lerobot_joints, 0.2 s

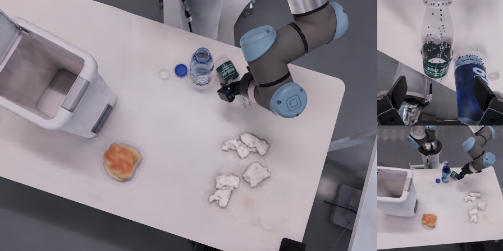R joints 166 -109 -103 -87 87 -2, 240 379 94, -8 -49 -87, 98 -18 0, 86. Camera 534 506 1116, -10 -11 -99, -73 68 0
{"j1.pos": 165.9, "j2.pos": -109.2, "j3.pos": -102.9, "j4.pos": -87.3, "j5.pos": 87.0, "j6.pos": -2.4, "grip.pos": 99}

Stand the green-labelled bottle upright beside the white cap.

{"j1.pos": 166.1, "j2.pos": -110.8, "j3.pos": -104.0, "j4.pos": -86.1, "j5.pos": 87.8, "j6.pos": -0.4, "grip.pos": 100}
